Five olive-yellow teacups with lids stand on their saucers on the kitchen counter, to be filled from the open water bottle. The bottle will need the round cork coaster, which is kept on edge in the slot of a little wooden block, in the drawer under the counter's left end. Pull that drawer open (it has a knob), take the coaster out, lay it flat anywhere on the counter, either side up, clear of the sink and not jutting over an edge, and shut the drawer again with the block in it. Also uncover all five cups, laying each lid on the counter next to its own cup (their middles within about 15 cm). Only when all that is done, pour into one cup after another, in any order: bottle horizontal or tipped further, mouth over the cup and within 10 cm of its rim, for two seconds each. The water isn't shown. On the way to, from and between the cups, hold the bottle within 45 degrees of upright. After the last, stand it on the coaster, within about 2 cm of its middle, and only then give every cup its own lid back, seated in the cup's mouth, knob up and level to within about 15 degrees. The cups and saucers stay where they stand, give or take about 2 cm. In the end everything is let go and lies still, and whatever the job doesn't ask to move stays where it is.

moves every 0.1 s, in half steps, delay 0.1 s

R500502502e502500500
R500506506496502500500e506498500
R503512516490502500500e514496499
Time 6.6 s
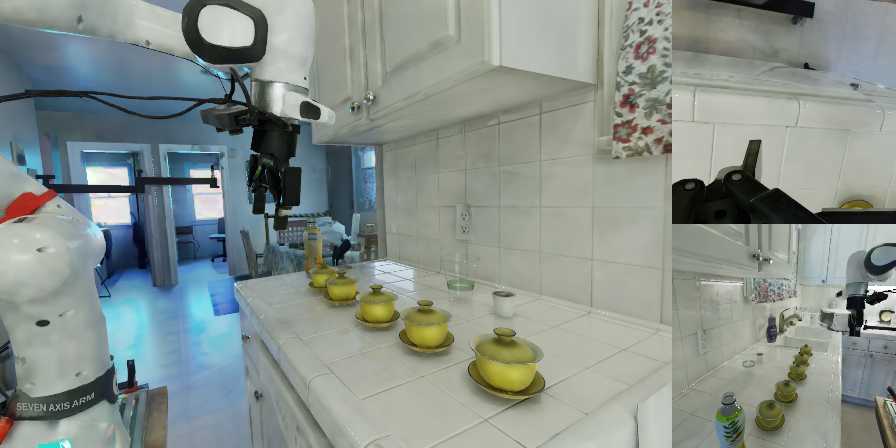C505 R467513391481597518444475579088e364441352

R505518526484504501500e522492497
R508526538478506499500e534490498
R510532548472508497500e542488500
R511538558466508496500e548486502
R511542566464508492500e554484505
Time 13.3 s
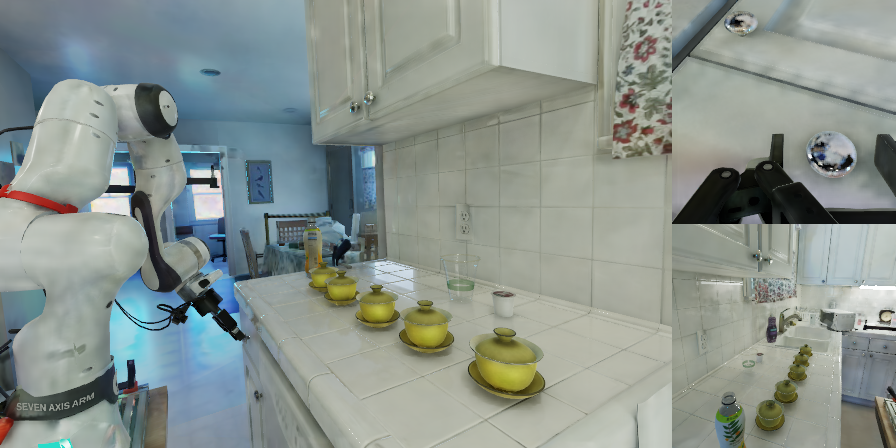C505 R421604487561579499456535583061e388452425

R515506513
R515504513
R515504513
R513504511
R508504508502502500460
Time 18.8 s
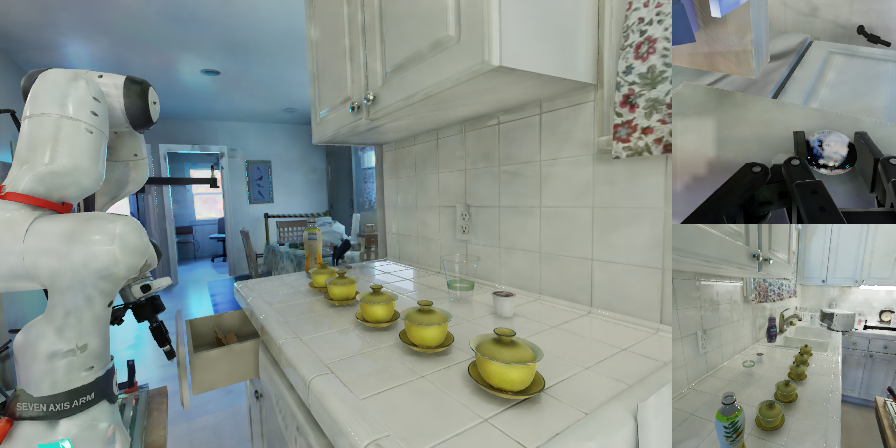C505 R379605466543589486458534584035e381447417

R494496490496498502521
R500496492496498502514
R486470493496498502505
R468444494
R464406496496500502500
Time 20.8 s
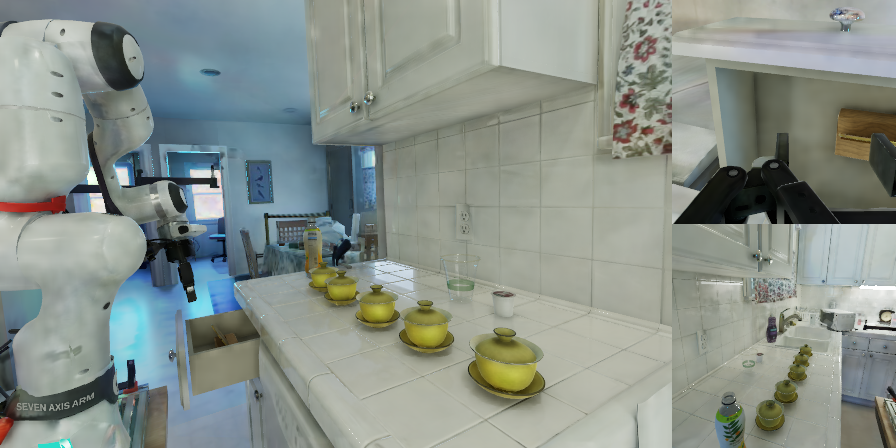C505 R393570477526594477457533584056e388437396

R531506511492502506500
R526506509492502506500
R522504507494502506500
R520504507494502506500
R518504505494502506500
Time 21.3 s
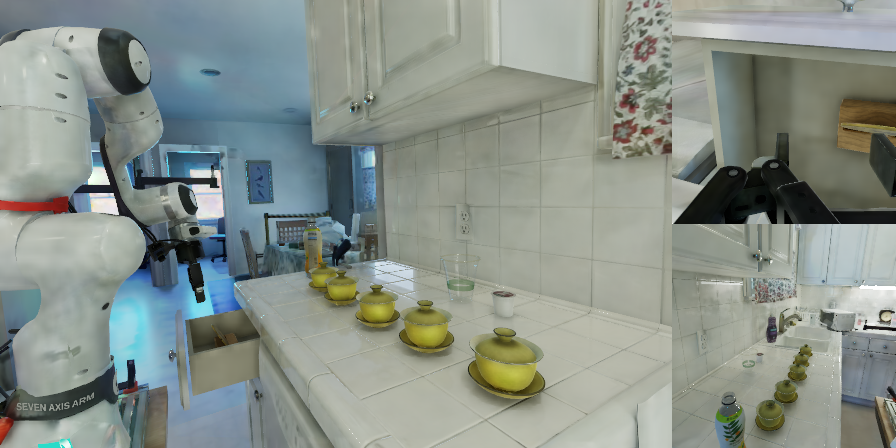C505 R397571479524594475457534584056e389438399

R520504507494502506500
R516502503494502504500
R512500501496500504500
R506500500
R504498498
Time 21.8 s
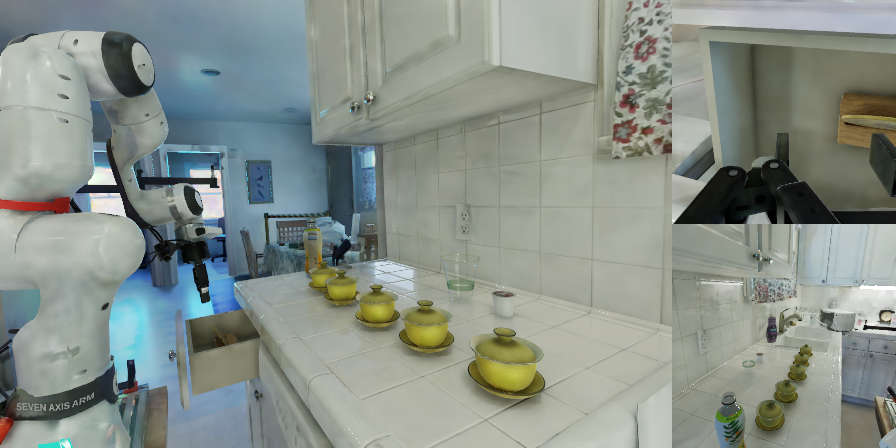C505 R399572480523594474457534584056e390438401

R504498498
R504498498
R504498498
R504498498
R502498496
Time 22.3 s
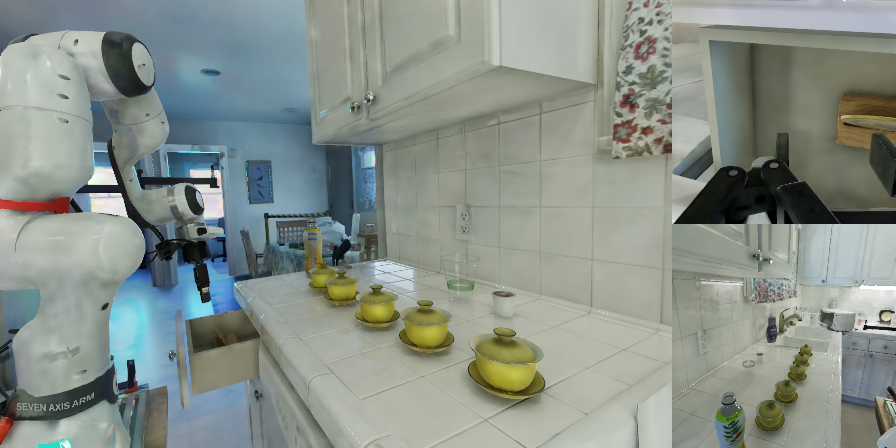C505 R400572481522594474456533583056e390438401

R500498496
R500498496
R500498496
R500498496
hold
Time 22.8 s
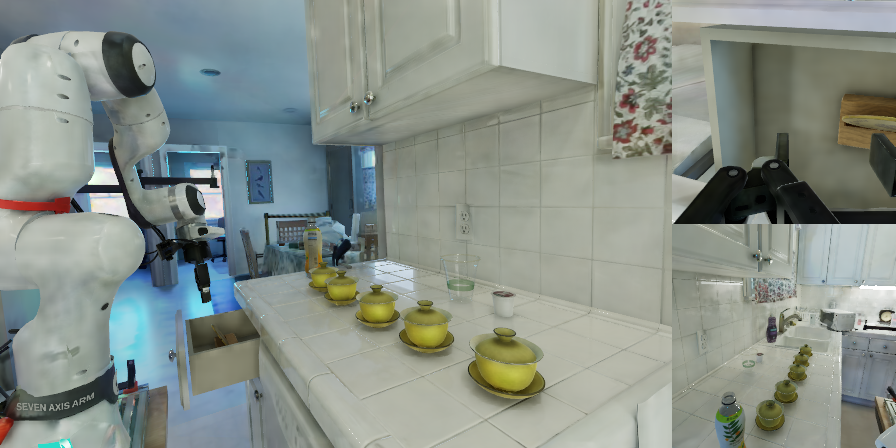C505 R400572480522594473456534583056e390438401

hold
hold
hold
R498502504500486500500
R498506508498472502500
R497510512498460502500
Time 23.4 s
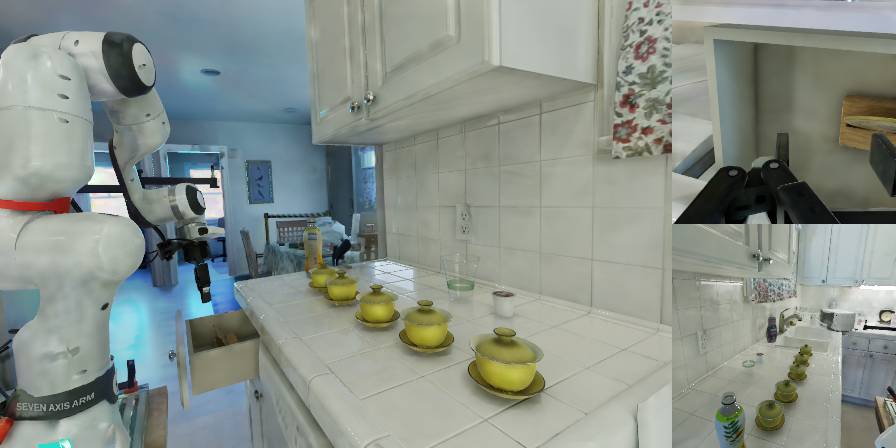C505 R400572480522594473452534581056e390438401

R499514516500450500500
R499516520502444500500
R497518522504442500500
R497520518504442500500
R497520516504440500500
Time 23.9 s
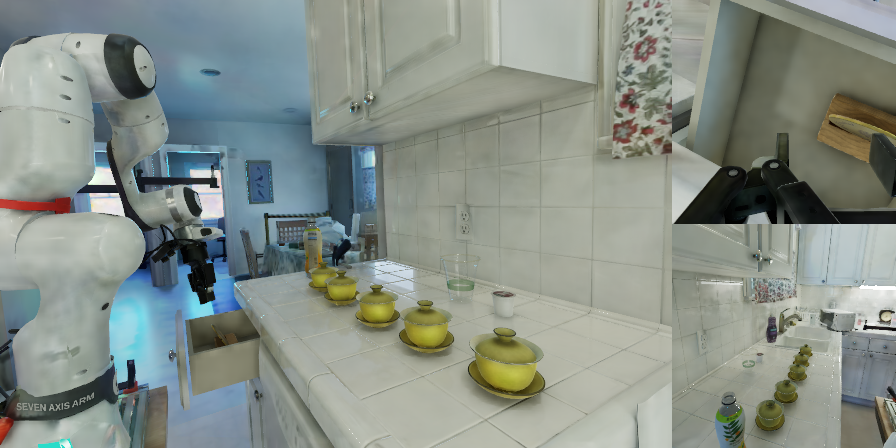C505 R400573483528594478429535561056e390439402

R497520514504440502500
R497520512504440502500
R495520512504440502500
R494518510504440502500
R492518510504440504500
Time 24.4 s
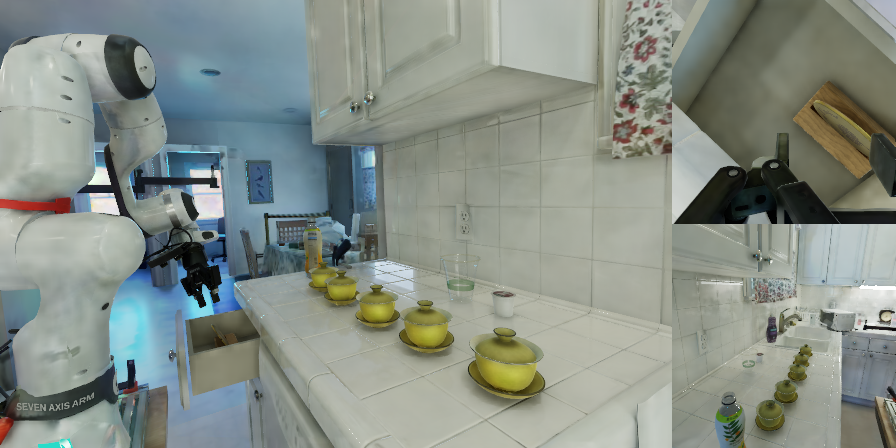C505 R400576486532594488411534531056e390439402

R492516510504440504500
R494514510504440504500
R496514510504440504500
R498514510504440504500
R498514508504440504500
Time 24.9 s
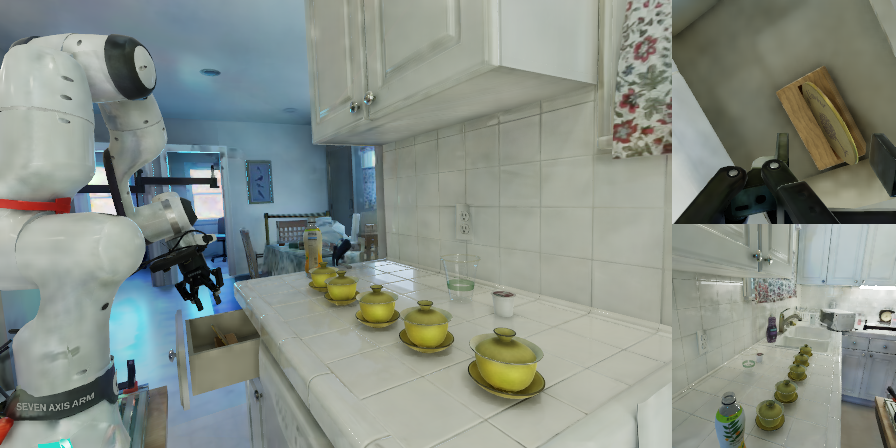C505 R399579490532595499405532497056e390439402

R498514508504440504500
R496514508504440504500
R496516508502442504500
R496518508502444506500
R498522504504460504500
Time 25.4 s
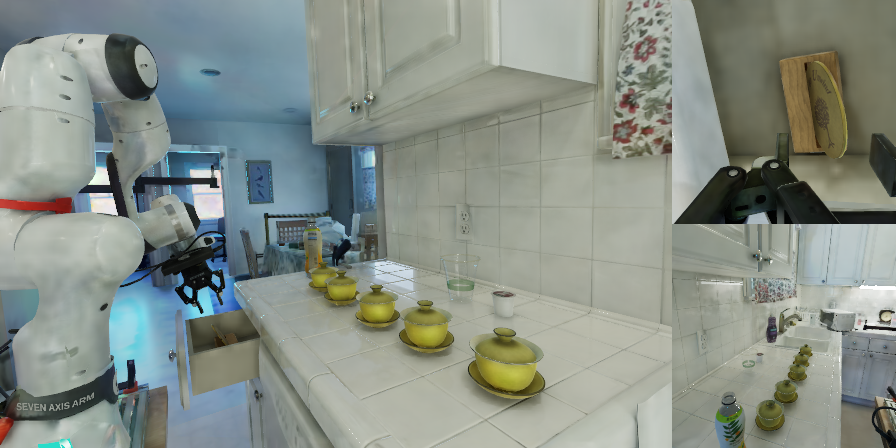C505 R399581492529595508411530464056e391439402

R500526502504474504500
R498526498504486504500
R496526498504490504500
R496524500506492504500
R496522502506492504500
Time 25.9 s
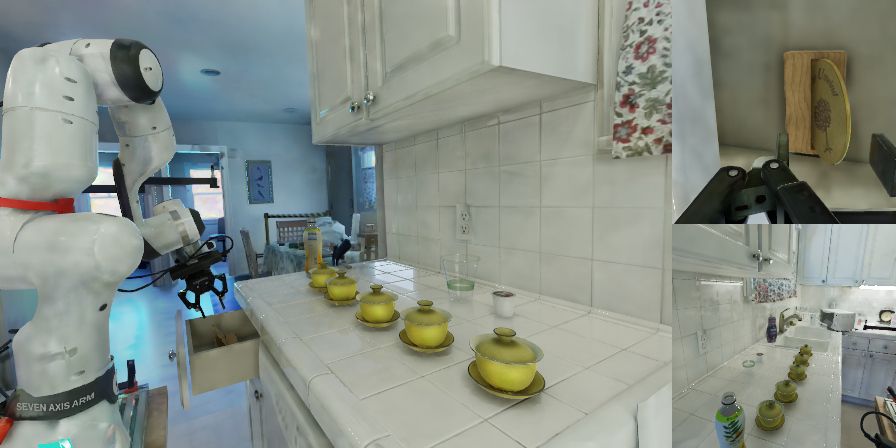C505 R400585493528596510415529456056e392440405

R496518504506494504500
R494512502506496504500
R492506504506496504500
R492504504508496504500
R492502506508496502500
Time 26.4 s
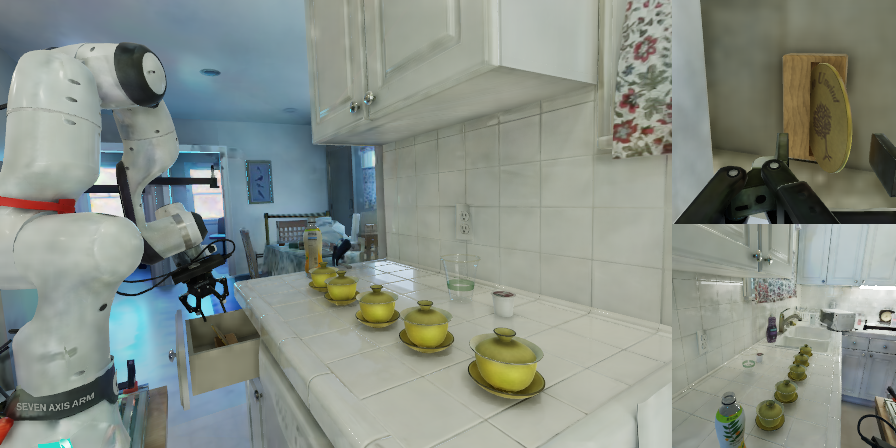C505 R401587492527596510415529455056e392441407

R492502504506496502500
R494504500
R494504496
R496502494
R498500494
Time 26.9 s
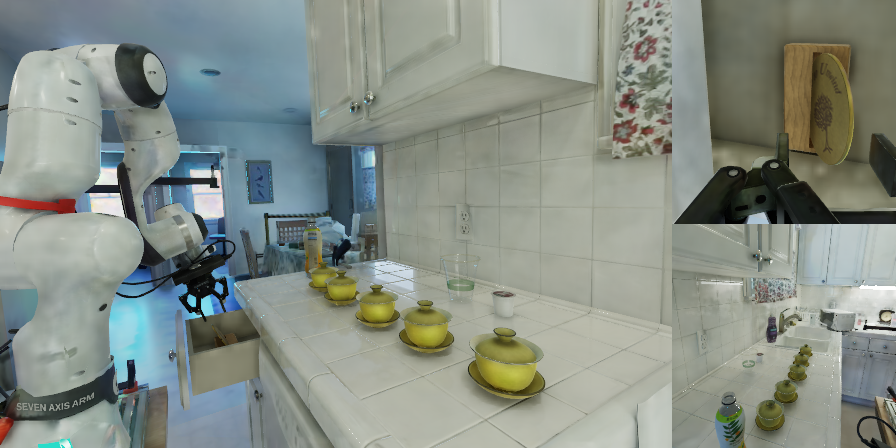C505 R400587494526596513416529454056e393441407

R500498496
hold
hold
hold
hold
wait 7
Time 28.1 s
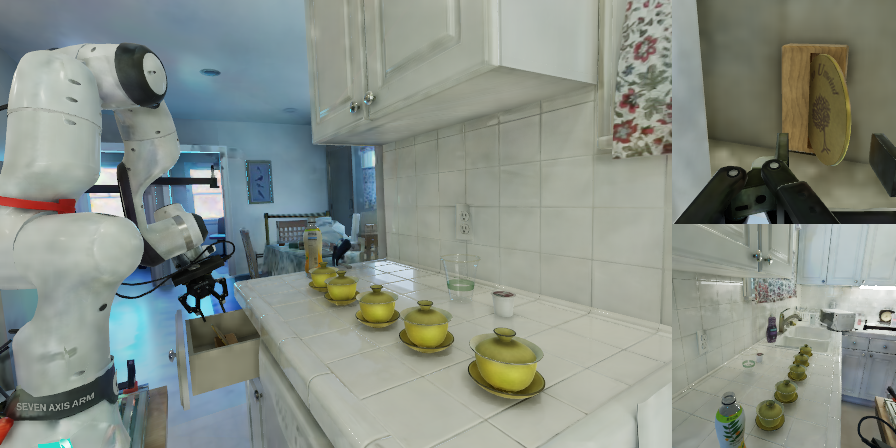C505 R400587493526596513416529455056e393441407

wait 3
R504512500
R508522504
R512532505
R512540509
R509538512
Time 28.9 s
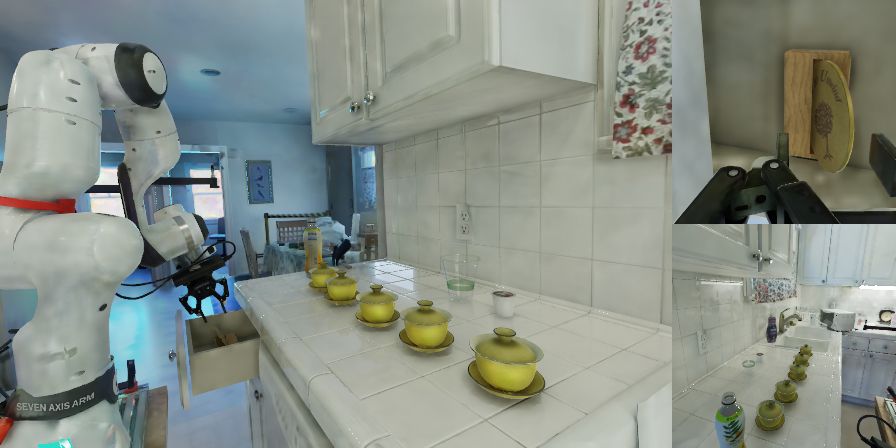C505 R401588492527595513416530454056e393441407

R505538514
R503536518
R503534520
R503530522
R503530524
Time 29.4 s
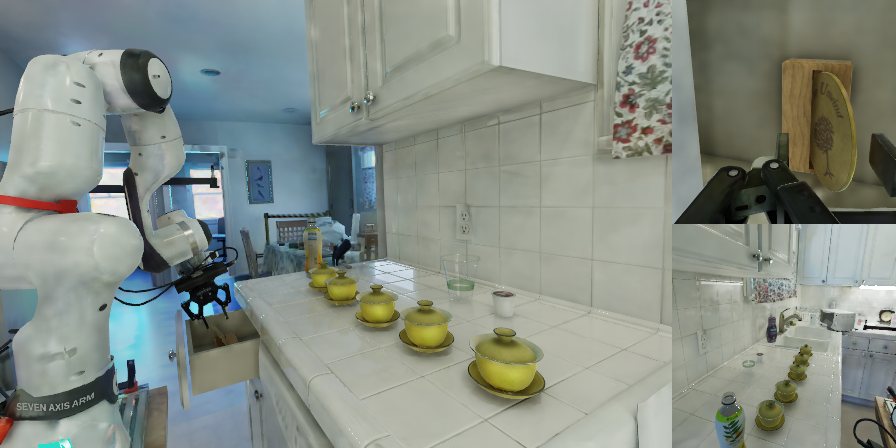C505 R403592491527596513416529454056e394443410

R503532524
R501532524
R501528522
R499522522
R497518522
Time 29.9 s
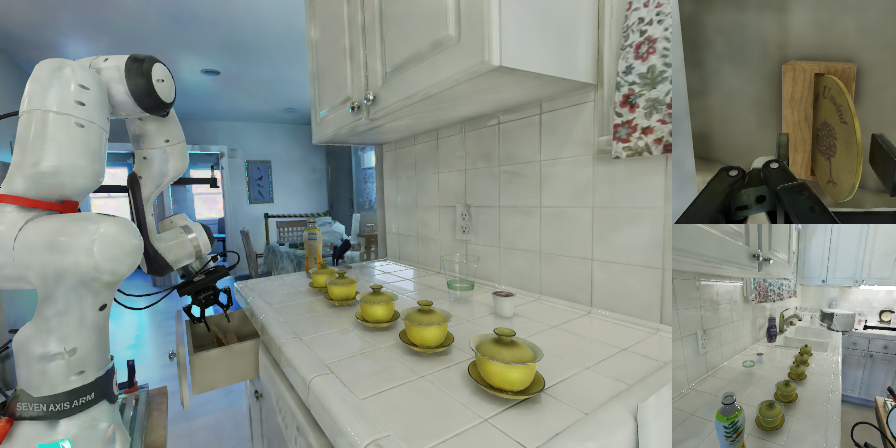C505 R403595492526596513416529454056e394444413

R497516522
R497516520502500502460
R499516516502500502460
R499512512500500500460
R498508506500500500460
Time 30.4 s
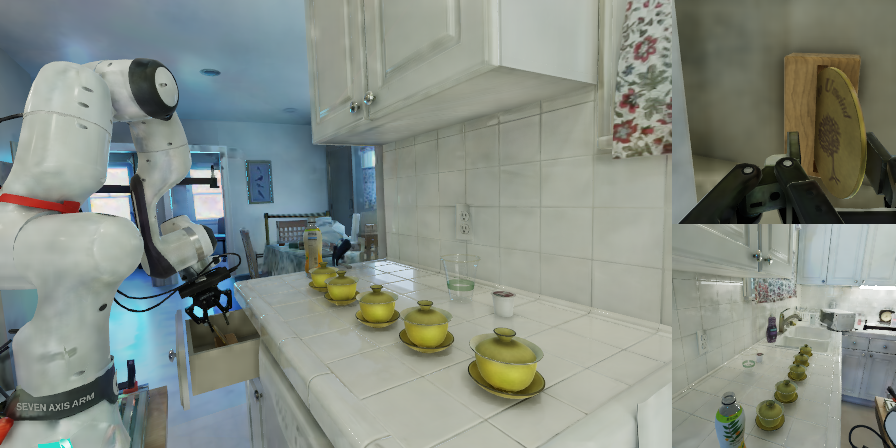C505 R403597494526596513416529455034e394445415

R498502504500500500466
R498498500500500500475
R500494498500500500484
R500494498500500500494
R500494498500500500495
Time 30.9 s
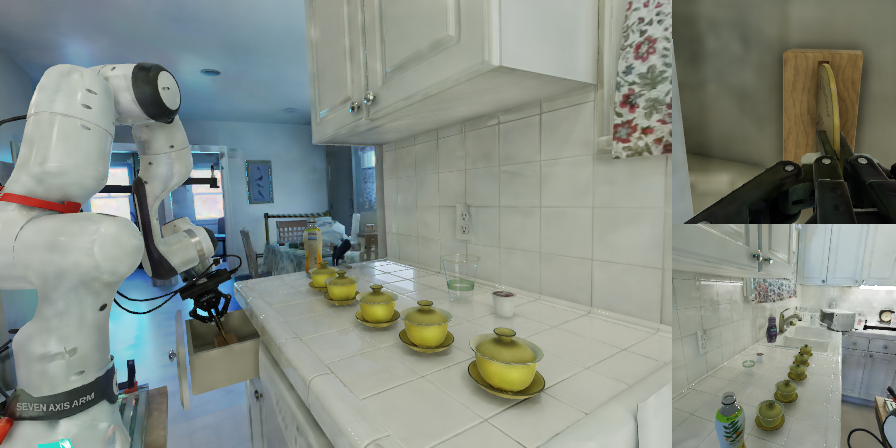C505 R403597495526596513416529455005e394446416

R500494498500500500495
R500494498
R500494498
R500494498
R500494496
R500496496
R500496496
R500498494
R500500494
R500500492
R500502492
R500502494
R500502496
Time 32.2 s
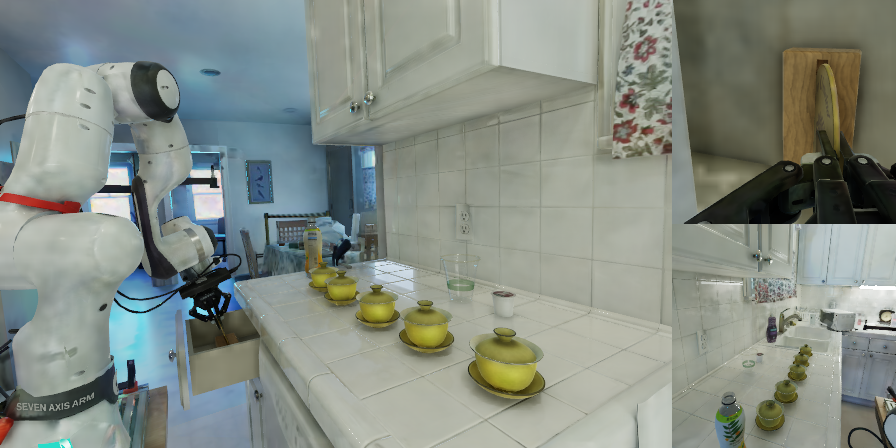C505 R403597495526596514416529455005e394445415

hold
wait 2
R494476494
R488452491
R481430489
R479414487
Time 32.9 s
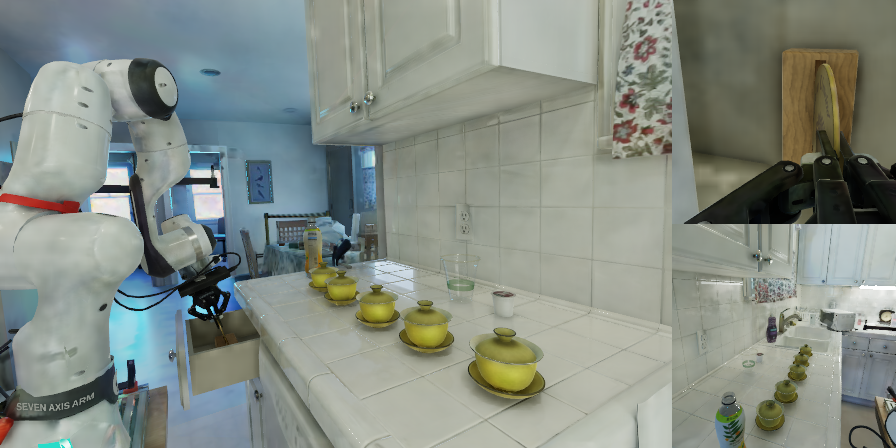C505 R401593494525596513415528455005e393443411

R485392481502502490495
R493376476503506484495
R499362474505512478495
R501352472507514474495
R501346472509516474495
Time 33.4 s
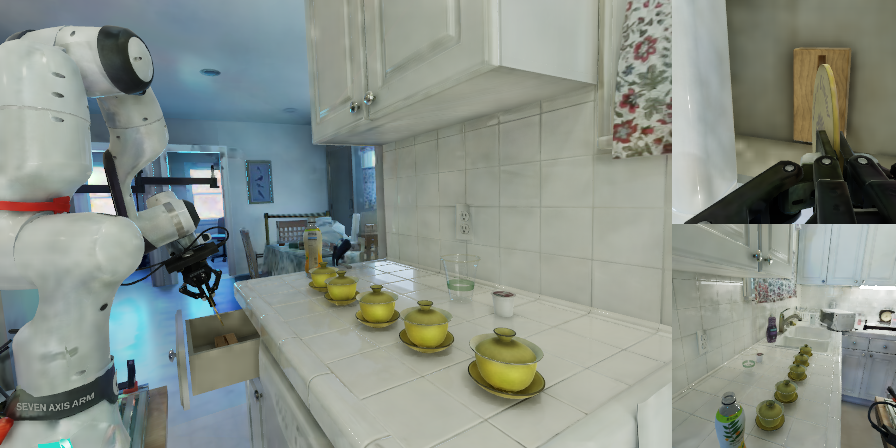C505 R399572491534593513417536458005e390437394

R501346472511520471495
R511350479513522469495
R522354489512524465495
R545388516514526461495
R564418545514528459495
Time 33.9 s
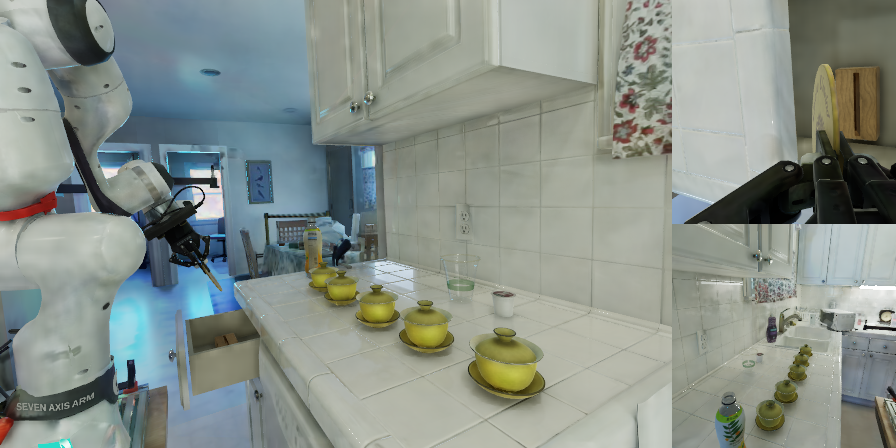C505 R401546486552585512421553469005e388434377

R565452555512524465495
R569484571512522467495
R576504583510520467495
R578516588510520467495
R581522594510520467495
